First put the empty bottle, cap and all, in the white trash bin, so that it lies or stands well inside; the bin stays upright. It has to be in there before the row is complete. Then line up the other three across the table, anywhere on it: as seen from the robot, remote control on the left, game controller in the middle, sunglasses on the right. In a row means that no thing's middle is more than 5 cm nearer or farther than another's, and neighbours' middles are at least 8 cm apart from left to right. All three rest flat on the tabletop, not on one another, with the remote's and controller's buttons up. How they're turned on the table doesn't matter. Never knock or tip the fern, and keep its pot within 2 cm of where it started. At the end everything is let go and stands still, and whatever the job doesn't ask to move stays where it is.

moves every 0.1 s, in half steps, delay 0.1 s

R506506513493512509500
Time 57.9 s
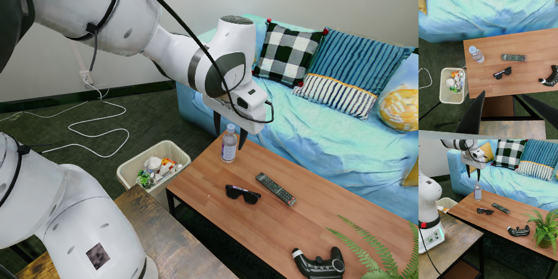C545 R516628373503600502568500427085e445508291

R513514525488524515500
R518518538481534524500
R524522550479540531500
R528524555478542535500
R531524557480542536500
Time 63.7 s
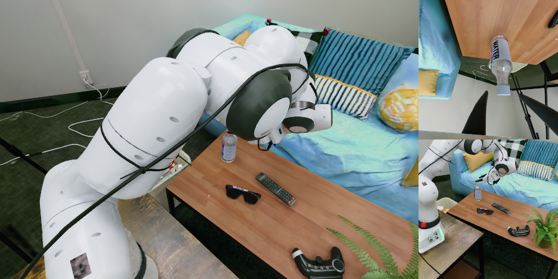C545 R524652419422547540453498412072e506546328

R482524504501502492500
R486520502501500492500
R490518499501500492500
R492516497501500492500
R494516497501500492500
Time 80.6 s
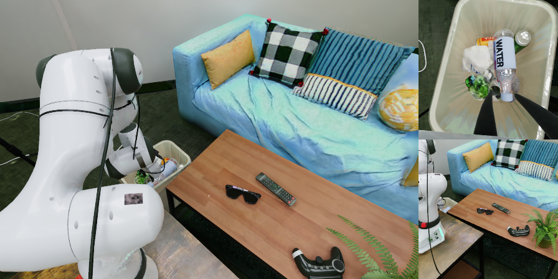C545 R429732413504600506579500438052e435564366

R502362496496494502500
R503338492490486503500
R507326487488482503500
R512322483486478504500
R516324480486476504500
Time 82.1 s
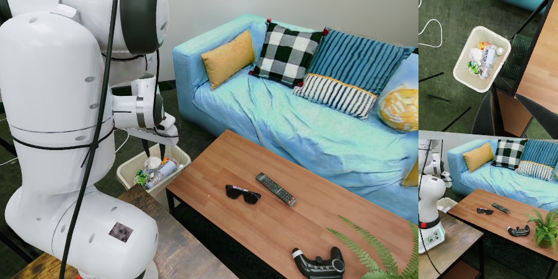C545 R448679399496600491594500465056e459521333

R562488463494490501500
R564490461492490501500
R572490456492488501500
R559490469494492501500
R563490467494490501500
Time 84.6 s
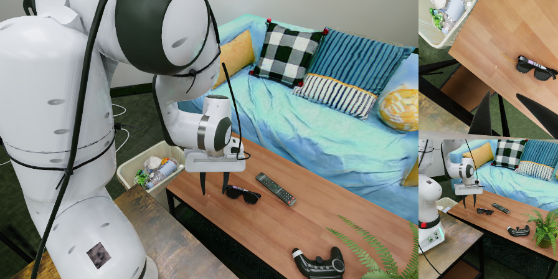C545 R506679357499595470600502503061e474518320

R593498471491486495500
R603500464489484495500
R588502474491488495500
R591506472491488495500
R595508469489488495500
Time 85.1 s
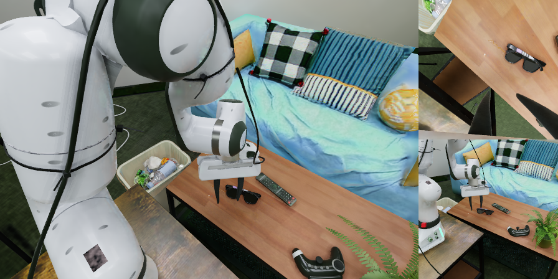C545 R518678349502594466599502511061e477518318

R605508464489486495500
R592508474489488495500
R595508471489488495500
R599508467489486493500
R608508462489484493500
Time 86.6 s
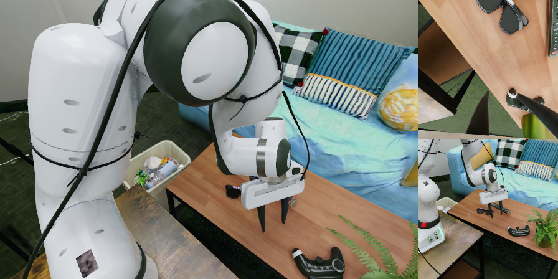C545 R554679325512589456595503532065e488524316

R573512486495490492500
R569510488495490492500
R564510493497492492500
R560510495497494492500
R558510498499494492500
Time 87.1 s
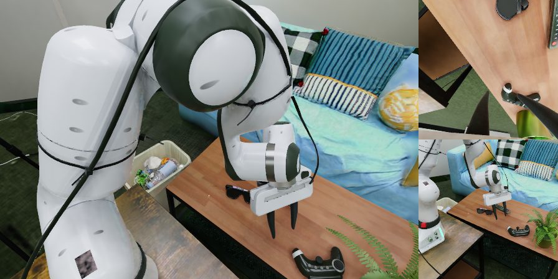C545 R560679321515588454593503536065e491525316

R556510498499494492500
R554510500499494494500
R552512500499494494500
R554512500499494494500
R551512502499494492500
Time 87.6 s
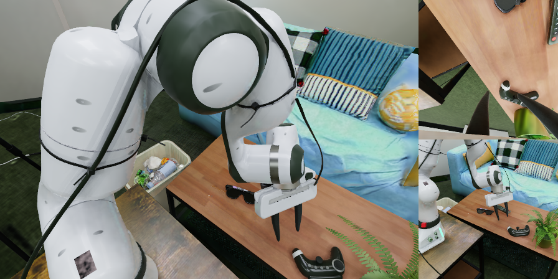C545 R563679319516587454593503537065e492526316

R545510503499494492500
R541510507501496494500
R539510508501496494500
R539510510501496494500
R537510508501498494500
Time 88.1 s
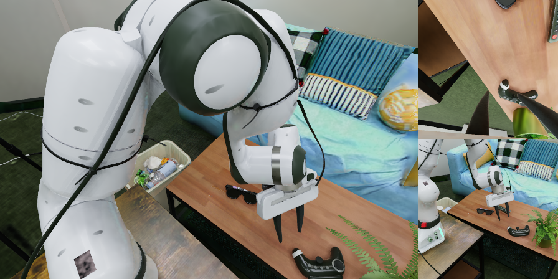C545 R564679319517587453592503539065e493527316

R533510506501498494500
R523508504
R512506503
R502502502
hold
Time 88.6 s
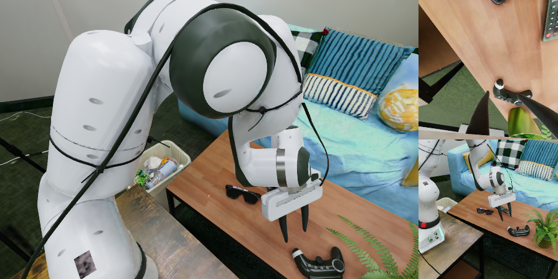C545 R569680319519587454592501540065e495528317

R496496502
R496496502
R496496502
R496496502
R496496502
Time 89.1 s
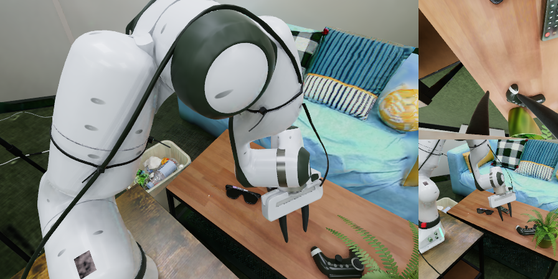C545 R569681319520587454592500539065e495529317

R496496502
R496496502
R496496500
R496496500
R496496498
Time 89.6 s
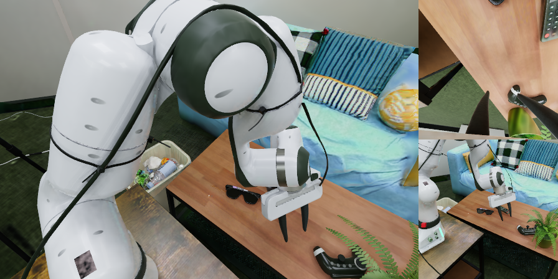C545 R569680320520587454592500540065e495529317

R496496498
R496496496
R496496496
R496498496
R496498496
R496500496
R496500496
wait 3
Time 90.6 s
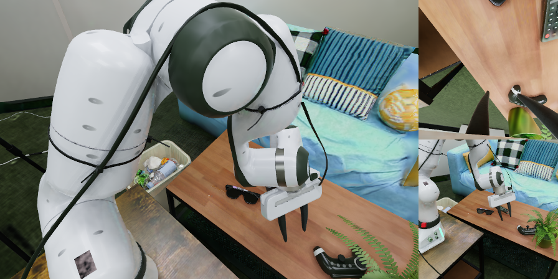C545 R569680320520587454592500540065e494528318

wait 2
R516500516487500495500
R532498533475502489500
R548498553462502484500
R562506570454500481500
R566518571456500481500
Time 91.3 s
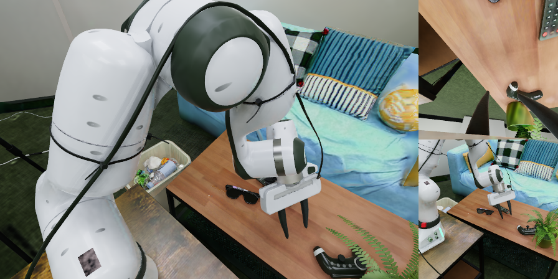C545 R570677322523580445592500539065e494530322

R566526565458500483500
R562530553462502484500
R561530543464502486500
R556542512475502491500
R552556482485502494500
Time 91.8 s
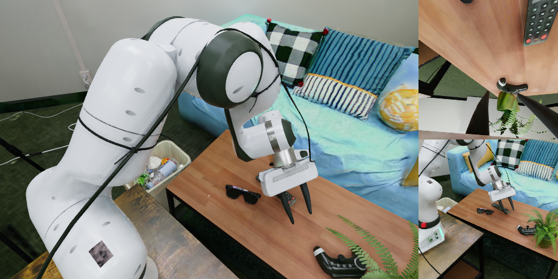C545 R578677332530563428592500539065e496542335

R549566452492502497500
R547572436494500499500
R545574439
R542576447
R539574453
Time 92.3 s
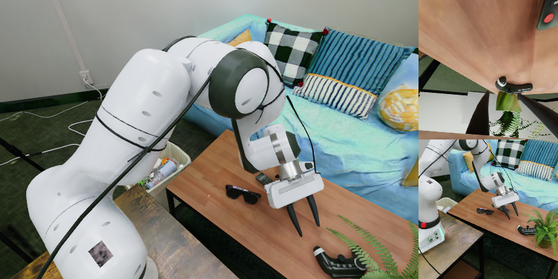C545 R584684323530558424593501538065e500550338

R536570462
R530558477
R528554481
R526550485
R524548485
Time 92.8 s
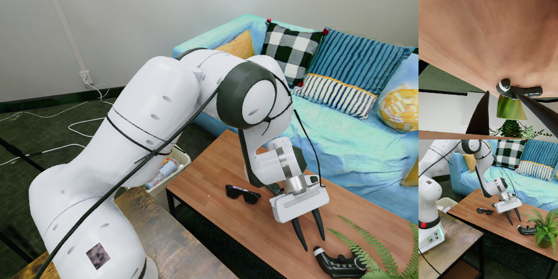C545 R587690315530557424593501538065e504554337

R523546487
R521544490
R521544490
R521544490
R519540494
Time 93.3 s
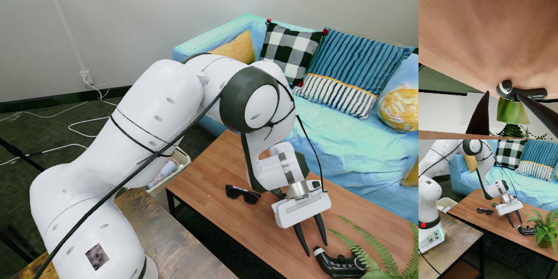C545 R589693312530557424593501538065e506556337

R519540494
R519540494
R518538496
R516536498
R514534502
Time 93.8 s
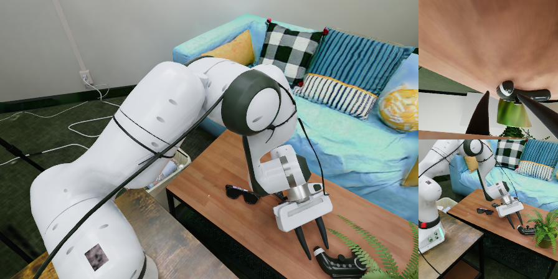C545 R590694310530557424593501538065e507558337

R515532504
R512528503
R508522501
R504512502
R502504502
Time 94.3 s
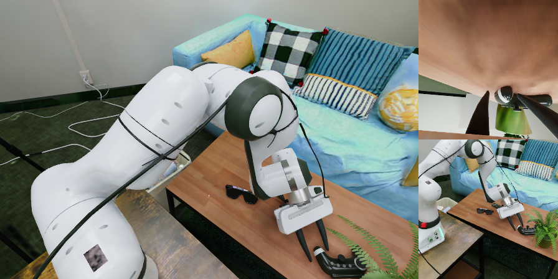C545 R591698310531558425592501538065e508560337

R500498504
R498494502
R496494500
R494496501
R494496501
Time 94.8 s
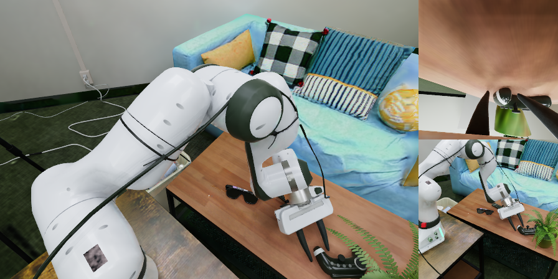C545 R592699311531558425592500539065e509561337

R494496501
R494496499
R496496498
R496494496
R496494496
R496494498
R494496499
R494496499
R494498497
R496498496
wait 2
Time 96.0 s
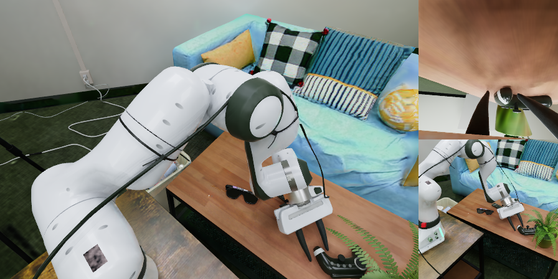C545 R591698310531559425592500538065e508561336

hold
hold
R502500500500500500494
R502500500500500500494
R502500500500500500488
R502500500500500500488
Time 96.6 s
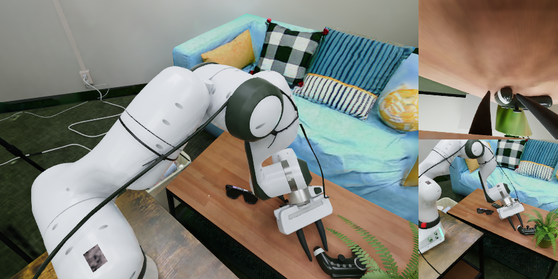C545 R591698310531559425592501538058e508560336

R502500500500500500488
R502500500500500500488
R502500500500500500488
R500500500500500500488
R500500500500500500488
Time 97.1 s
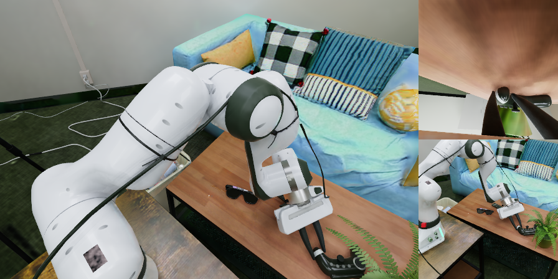C545 R591698310531559425592500538038e508560336

R500500500500500500494
R500500500500500500494
R494476517500500500494
R487450532500500500504
R480436551
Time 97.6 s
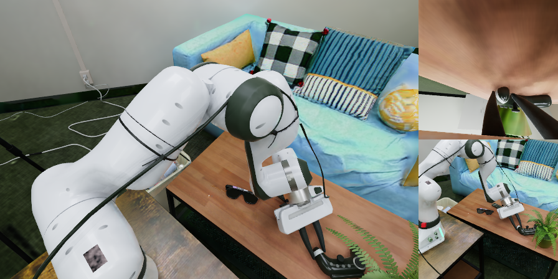C545 R591698311531559425592500539038e508560336

R471426564
R471440550
R473460529
R479480508
R483490496496504502500
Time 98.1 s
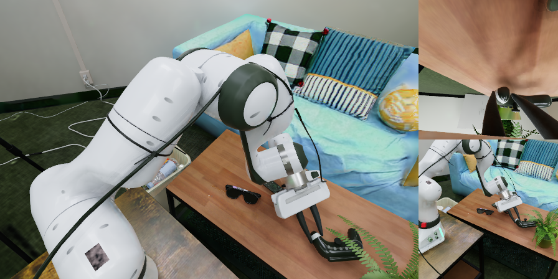C545 R590689320533559427592499540038e504554337

R485494494496504502500
R489492495
R492492499
R496492502
R498492502
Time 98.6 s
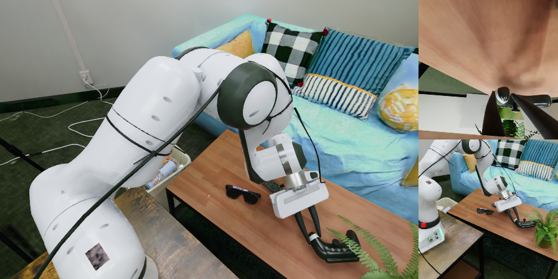C545 R588689319531559425593500538038e504553337

R502494502
R502496500
hold
hold
hold
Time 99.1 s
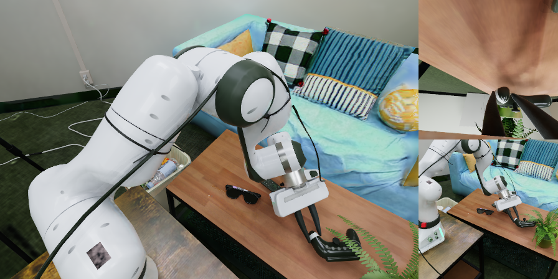C545 R588688320531558425592500538038e503553338

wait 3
R486502518500516500500
R472502533500530500500
R463500550500542500500
R465504566500546500500
R468512570500550500500
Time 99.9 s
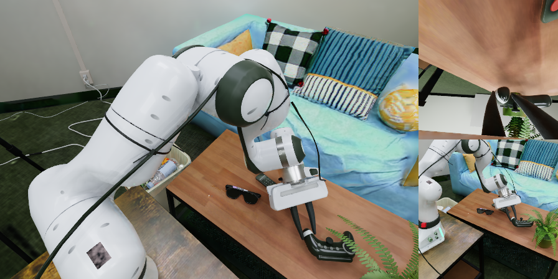C545 R581686323519559421597501524038e503554338

R471520568498552500500
R473526565498552498500
R473530563498554496500
R473532563498554496500
R473532563498556496500
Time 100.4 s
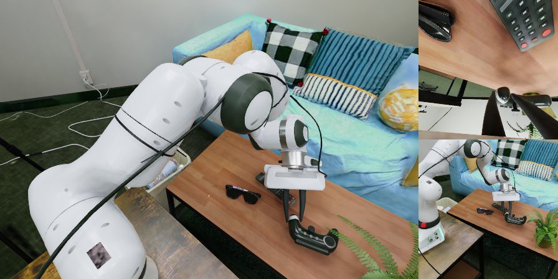C545 R572684334492559420600503492038e504561341

R473530563498558496500
R475530563497558494500
R475530563497558494500
R473530561497558494500
R471530562498560496500
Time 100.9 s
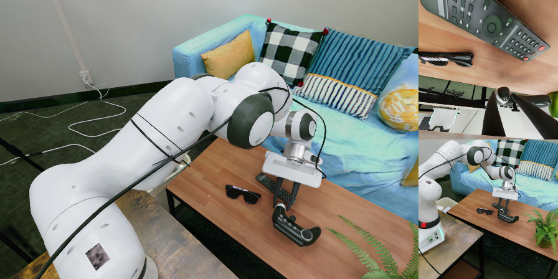C545 R563684345466559426592503460038e508573343

R471530562498560496500
R470530560496560496500
R470530560496560496500
R468528560496560496500
R468528558496560496500
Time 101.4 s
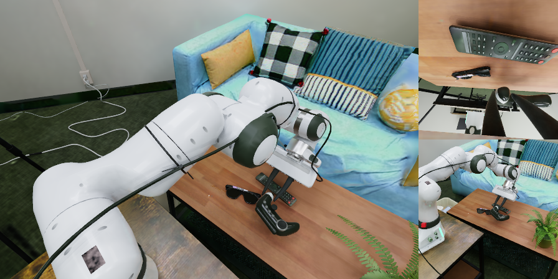C545 R554685357444559442573503432038e512583340

R466524558496560496500
R466520556494560497500
R464518556494560499500
R462518555494560499500
R460518555494562499500
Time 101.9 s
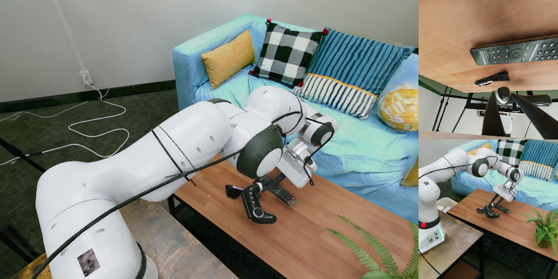C545 R547686369428559464547503412038e514585337

R456516553494562499500
R453510552494562499500
R451504550494562499500
R449500550492562499500
R447500548492562501500
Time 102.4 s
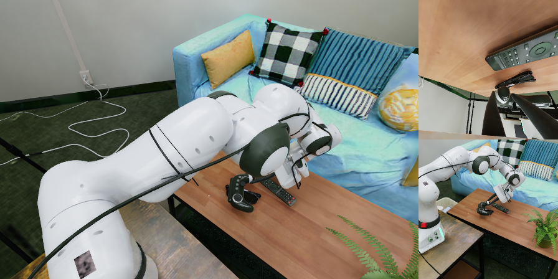C545 R540688382420559490514503401038e515578334

R445500546492562501500
R445502544492562501500
R444504542492558501500
R448506540490550501500
R459506527490540501500
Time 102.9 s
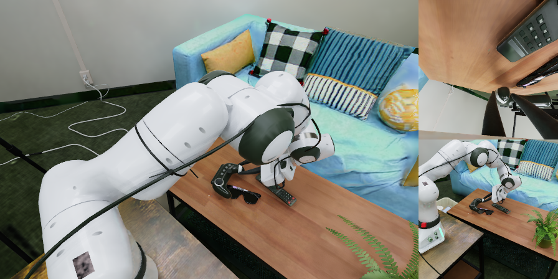C545 R531688393421558517482504402038e514566332

R472518515492526501500
R485528506492518501500
R492534503492514501500
R498534502492512501500
R502534502494510501500
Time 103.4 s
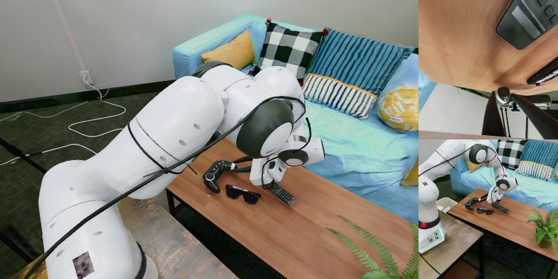C545 R525690397422558524472503404038e512562332

R506536501494510501500
R508540501494510501500
R508540501494510501500
R508542503494508501500
R508542503494508501500
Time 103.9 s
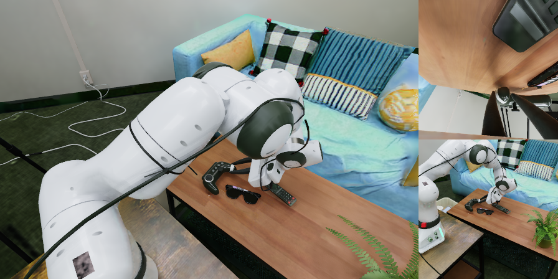C545 R524693397423558525471502404038e512563332

R511536505496508500500
R513532505496508500500
R513528507496508500500
R515524506496508500500
R515524506496508500500
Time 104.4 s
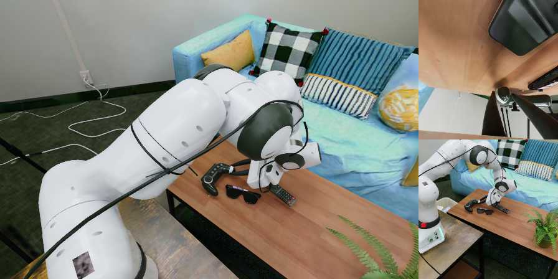C545 R524694396423558525471501404038e513564332

R515524506496508500500
R513522507496506502521
R511516505498506502521
R508510503498504502513
R506506499
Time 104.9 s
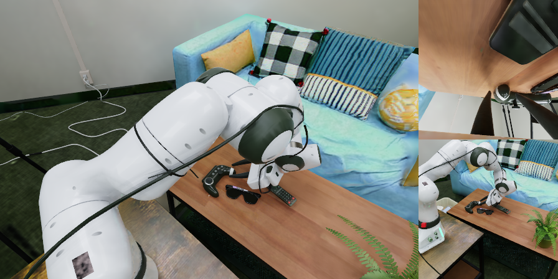C545 R525697397423559526468500405057e514566332

hold
hold
R496498498
R496498498
R496498496
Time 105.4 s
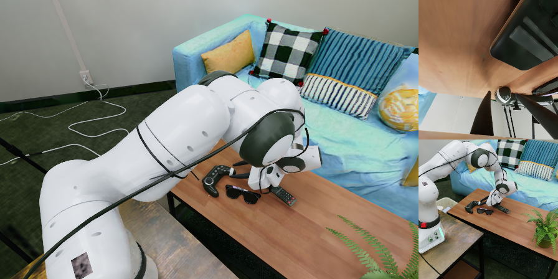C545 R526698398423558527467500406058e514567332

R498498496
R498498496
R498498496
R498498496
R498498496
R498498496
R498498496
R498498496
R498498496
R498498496
R498498496
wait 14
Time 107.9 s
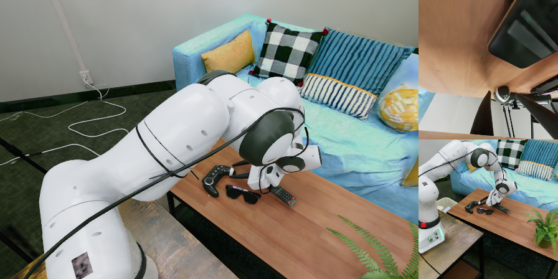C545 R525697397423558526468499405058e514566332

hold
R502472502
R502442502
R521426492499504494500
R538418480497506488500
R553440468491514477500
R560464461486520469500
R560488461484524462505
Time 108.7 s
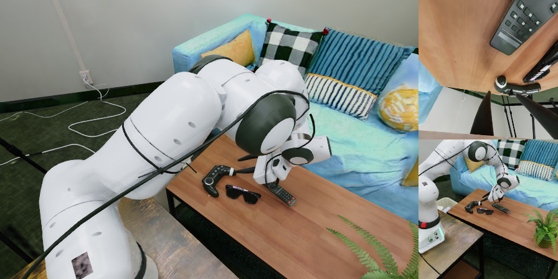C545 R532686395428564527464500407058e511557330

R558502463481524458505
R555508466479526458500
R557506467477526458500
R559506467477526458500
R561504467475526459500
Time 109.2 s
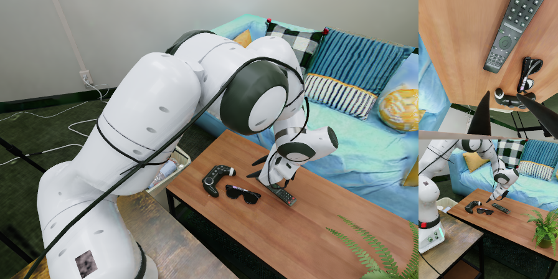C545 R544686388450582527451499413062e504545329

R562504465475526459506
R562504465473526461506
R562504465471526461505
R561504467472524463500
R546504477479518472500
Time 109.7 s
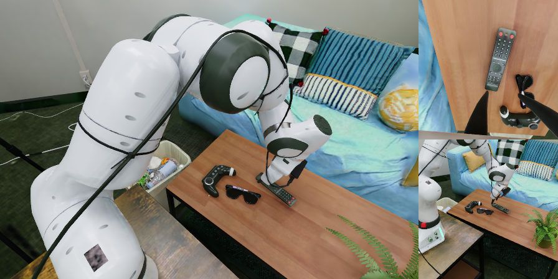C545 R556687381476595518437499422069e497539332

R540504481481514476500
R538504482484512480500
R538504482484512482500
R531504488488510485500
R527506491488508485500
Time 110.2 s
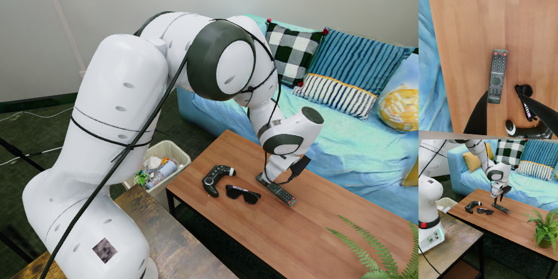C545 R563686377490599508430499429069e492539336

R525510493490506487500
R525512493490506487500
R524512497493504489500
R524514497491504489500
R526516497491504489500
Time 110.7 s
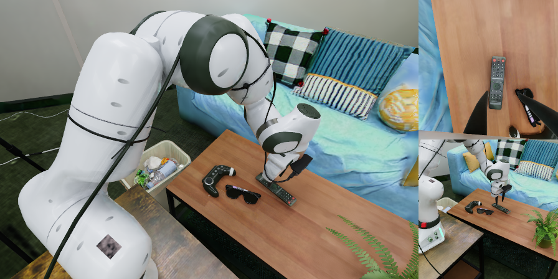C545 R566685375495600503426499433069e490538338

R522518500493502491500
R518518502495500492500
R517518504497498494500
R515518504497498494500
R515518506
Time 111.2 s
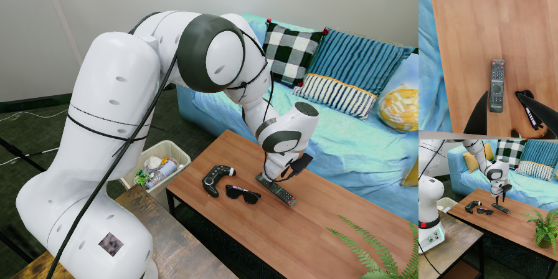C545 R567685374498600501425499434069e489539339

R515518506
R513516507
R511512507
R509506509
R507502507
